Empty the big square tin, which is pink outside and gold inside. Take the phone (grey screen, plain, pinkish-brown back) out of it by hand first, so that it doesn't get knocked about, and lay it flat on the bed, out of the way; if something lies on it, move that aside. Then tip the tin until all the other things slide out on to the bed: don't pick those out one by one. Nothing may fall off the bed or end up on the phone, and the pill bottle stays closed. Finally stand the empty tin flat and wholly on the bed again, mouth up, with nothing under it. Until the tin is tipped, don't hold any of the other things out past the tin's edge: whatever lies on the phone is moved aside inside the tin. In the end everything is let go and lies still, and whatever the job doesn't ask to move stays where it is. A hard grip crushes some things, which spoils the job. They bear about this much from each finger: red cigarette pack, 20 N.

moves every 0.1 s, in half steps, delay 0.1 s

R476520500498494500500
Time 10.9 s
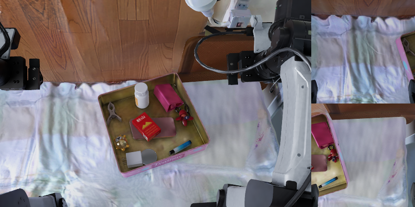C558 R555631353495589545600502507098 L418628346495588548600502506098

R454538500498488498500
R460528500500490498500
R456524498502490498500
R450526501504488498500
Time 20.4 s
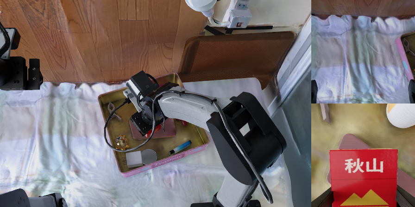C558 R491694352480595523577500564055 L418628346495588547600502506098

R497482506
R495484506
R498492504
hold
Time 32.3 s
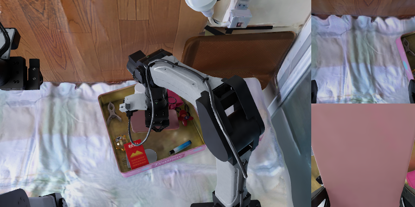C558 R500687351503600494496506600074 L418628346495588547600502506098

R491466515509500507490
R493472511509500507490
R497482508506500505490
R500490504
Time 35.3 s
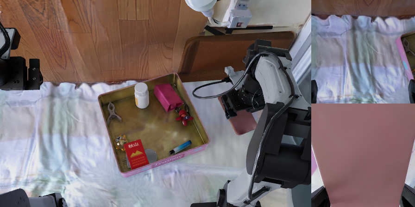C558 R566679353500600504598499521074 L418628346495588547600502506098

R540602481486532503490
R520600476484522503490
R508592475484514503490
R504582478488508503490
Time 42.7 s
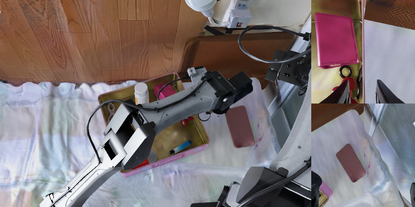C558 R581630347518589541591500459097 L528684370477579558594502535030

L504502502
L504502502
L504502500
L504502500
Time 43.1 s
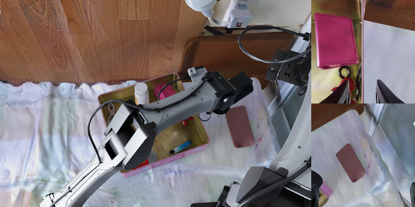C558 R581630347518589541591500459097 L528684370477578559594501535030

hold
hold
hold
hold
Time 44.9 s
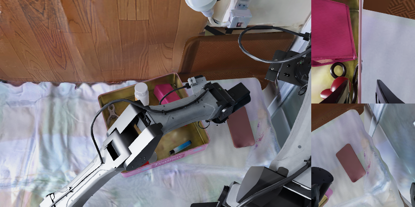C558 R581630347518589541591500459097 L529694370477577560594501535030

L493522493
L493520493
L493518493496502504493
L493516493498502504493
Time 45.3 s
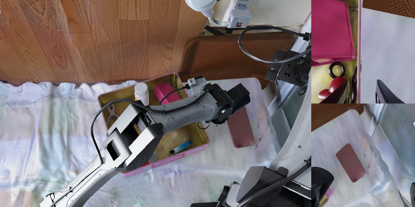C558 R581630347518589541591500459097 L529695370477577560594501535025

L493516493
L493516493
L496508496
hold
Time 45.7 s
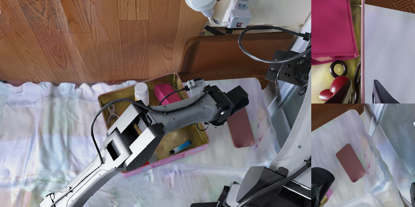C558 R581630347518589541591500459097 L528697369475577559593503535024

L500500498498500500493
L500498500498500500493
hold
hold
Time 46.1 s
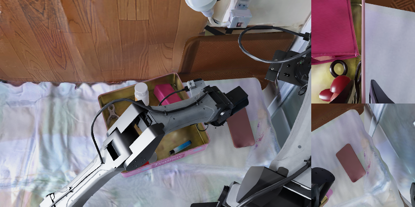C558 R581630347518589541591500459097 L528697369475577559594503535018

hold
hold
L502496500500500498483
L502496500500500498483
hold
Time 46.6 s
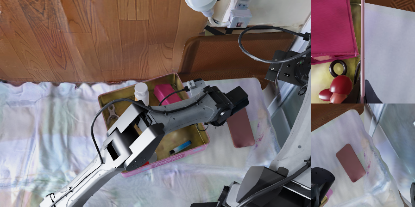C558 R581630347518589541591500459097 L528697369476577559593502536002

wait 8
L505474494503504494499
L511450487505506486499
L514416477506510478499
L521382470511512471499
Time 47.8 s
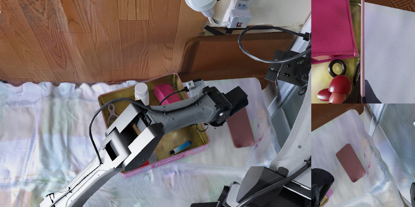C558 R581630347518589541591500459097 L528697368479578559594500534002

L527352466516512459499
L531332469520510454499
L523334470520510454499
L514344473522508456499
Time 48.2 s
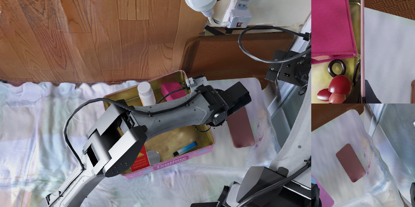C558 R581630347518589541591500459097 L534680362501579562594479526002

L504356476522506458499
L500362478520506460499
L496364480520506458499
L496364480520506456499
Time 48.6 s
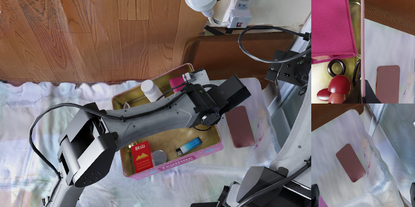C558 R581630347518589541591500459097 L537666357520574564589458520002

L496368478520506454499
L494372475518504453499
L490380477516504453499
L488382477516504451499
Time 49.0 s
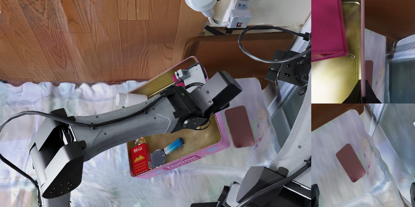C558 R581630347518589541591500459097 L538654354538564566579440514002

L484386478515502449499
L480392478513502447499
L476396480511500445499
L472398481509502443499
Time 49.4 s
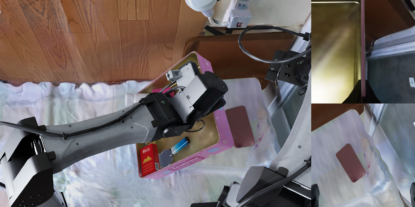C558 R581630347518589541591500459097 L536644349554549568562422507002

L464406481507502440499
L458410480506502438499
L447420485504498436499
L441430487504498436499
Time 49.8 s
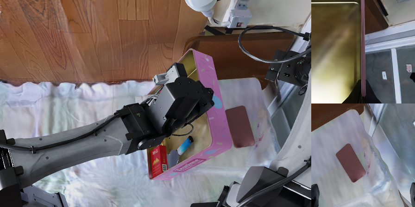C558 R581630347518589541591500459097 L531637346565534568544410502002

L431442488502496436499
L427452487502496438499
L425460487501498444499
L429464488501498448499
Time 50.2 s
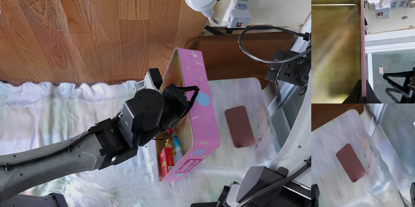C558 R581630347518589541591500459097 L519633345569511571516401500002

L433468488500500450499
L439468488500500452499
L443468489500502456499
L447468489500502458499
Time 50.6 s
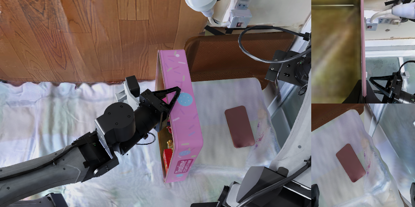C558 R581630347518589541591500459097 L509634344568498573499400498002

L451466490500502458499
L453464490500502458499
L457466490500504458499
L457466488500504458499
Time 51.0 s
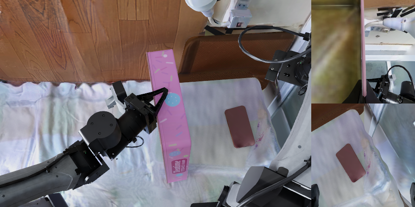C558 R581630347518589541591500459097 L502633343566489575487401497002

L459466488500506458499
L461466488500506458499
L461464488500506456499
L463462489500506456499
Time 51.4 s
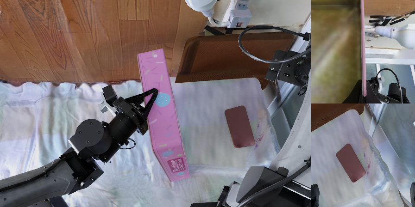C558 R581630347518589541591500459097 L497634343563482575478403495002

L463458489500508454499
L463456489500508454499
L465452489502508452499
L467450489502508452499
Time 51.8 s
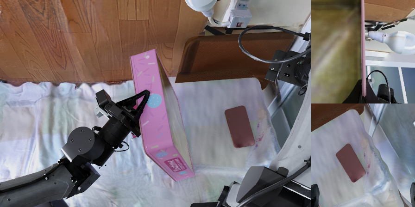C558 R581630347518589541591500459097 L493633342560473575465407494002

L472454494502508460499
L474458494501508462499
L473456492504508460499
L473458492503508462499
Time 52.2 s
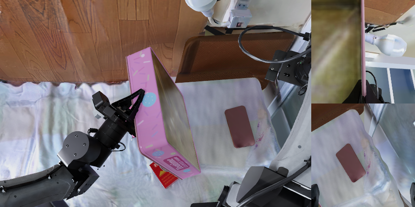C558 R581630347518589541591500459097 L490632342558467575457410493002

L473462492501508462499
L471464491501508462499
L473466492501506464499
L478470494501506470499
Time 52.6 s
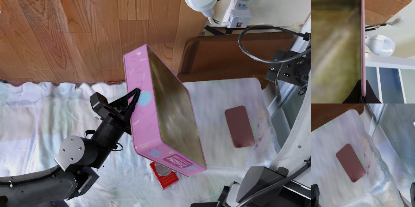C558 R581630347518589541591500459097 L488630341555460573449415492002

L482474496498506476499
L484476497498506478499
L484474495500506478499
L482474494500504478499
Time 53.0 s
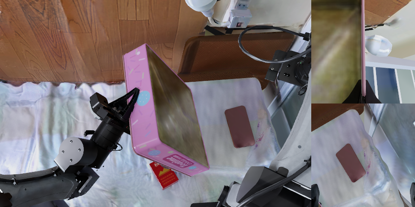C558 R581630347518589541591500459097 L487629341554458573445417493002

L486478497500504482499
L492488499497504488499
L494490497499502490499
L496488496501502494499
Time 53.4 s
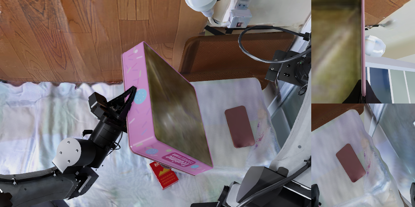C558 R581630347518589541591500459097 L486628341553456573441420494002

L498492498
L498496498
hold
hold
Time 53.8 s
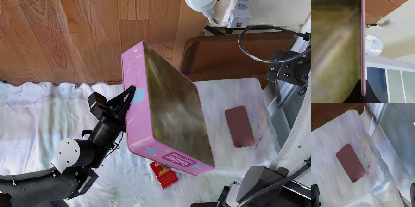C558 R581630347518589541591500459097 L486627341552455572439421494002

hold
hold
hold
hold
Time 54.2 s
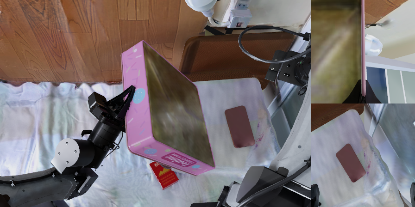C558 R581630347518589541591500459097 L486627341553456573440420495002

hold
L505478512502498504499
L510456523501498508499
L511418533505498512499
L507376535511500513499
L501362528514502519499
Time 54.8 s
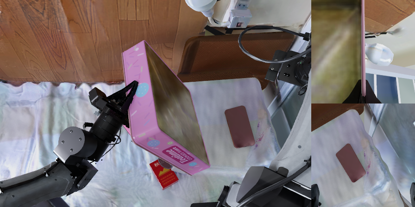C558 R581630347518589541591500459097 L487625348554468578449414500002

L498372520514504527499
L495396514513506537499
L491412507512508543499
L490426503512510545499
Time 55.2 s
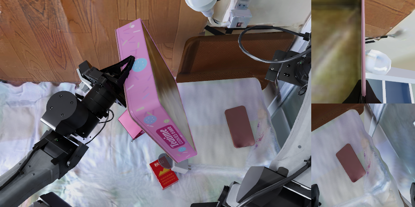C558 R581630347518589541591500459097 L485614354558483580467406504002

L488430499514512547499
L488438495514514547499
L486448495514514549499
L486462495513514551499
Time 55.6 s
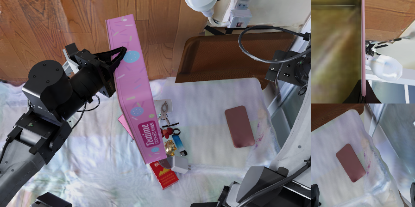C558 R581630347518589541591500459097 L480610355562503579492401510002

L486476499513514553499
L486492505511516555499
L483504509511516557499
L481514508511518557499
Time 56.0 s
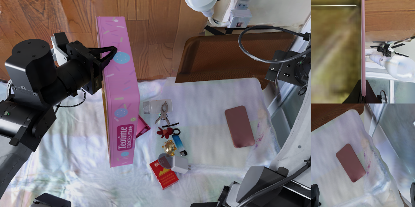C558 R581630347518589541591500459097 L473613355560525576521404515002

L481520506511518557499
L479532508511520559499
L477540510511520559499
L477550512511520557499
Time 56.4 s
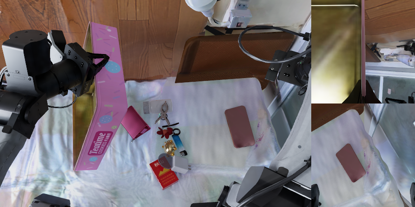C558 R581630347518589541591500459097 L468621355555543572547413517002

L479550512509518553499
L481544512508516547499
L483544513506512541499
L485542513505510535499
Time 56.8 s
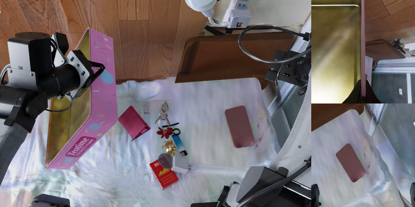C558 R581630347518589541591500459097 L465627355550552570562422513002

L487542509503510530499
L487548507500508526499
L489550507496508524499
L490548505496508522499
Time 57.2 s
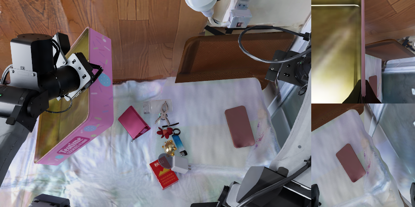C558 R581630347518589541591500459097 L464630356547554570568427511002

L491544505496508522499
L491546505496508522499
L491546505496506522499
L493542505496506520499
